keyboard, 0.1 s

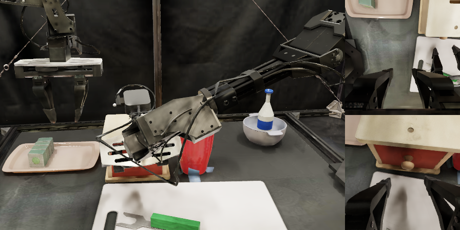R -74 367 643, -18 65 74, 97 -2 25, 50. L -205 253 616, 0 100 -1, 99 0 11, 34. Camera 441, 0 37 93, 100 0 0

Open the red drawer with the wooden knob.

R> a1 f3 w4 x1
